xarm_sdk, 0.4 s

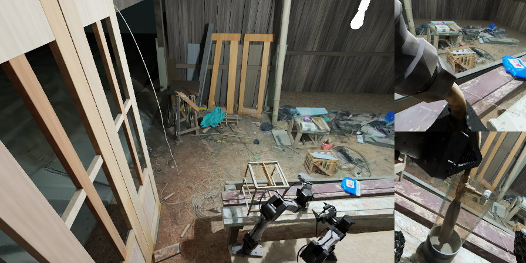R 224 -255 197, 93 36 -9, 36 -84 40, 93. L 353 -207 234, 84 -52 -14, -50 -85 15, 10. Camera -672 513 1453, 80 6 -59, 7 -100 0
right.set_servo_cartesian([223.7, -254.7, 196.5, 102.8, -66.1, 99.2])
right.set_gripper_position(842)
left.set_servo_cartesian([353.4, -207.4, 234.3, 132.7, -78.5, 16.3])
left.set_gripper_position(93)

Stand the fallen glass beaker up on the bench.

right.set_servo_cartesian([223.9, -254.8, 196.5, 102.8, -66.2, 99.1])
right.set_gripper_position(846)
left.set_servo_cartesian([353.7, -206.8, 232.2, 134.2, -78.5, 15.0])
left.set_gripper_position(445)
